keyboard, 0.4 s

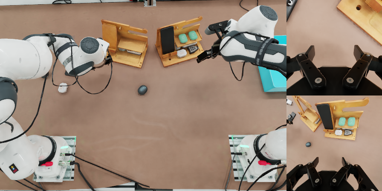R 280 828 467, -32 95 8, 87 26 42, 88. L -267 950 498, -12 96 24, 92 2 38, 81. Camera 1045, -3 95 32, 100 3 0

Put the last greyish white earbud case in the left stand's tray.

L> a90 f8 s39 i1 q23 j1
